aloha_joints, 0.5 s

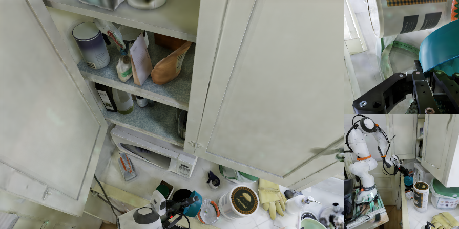R joints -52 -6 65 -154 -79 117 68, 417 -117 228, 27 -88 -38, 4 41 -91, 6. Camera 245 9 1252, 51 -6 -85, -11 -99 1
[-0.899, -0.113, 1.139, -2.696, -1.375, 2.035, 1.194, 0.07]

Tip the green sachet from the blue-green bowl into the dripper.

[-0.800, 0.290, 1.125, -2.535, -1.542, 1.656, 0.766, 0.00]
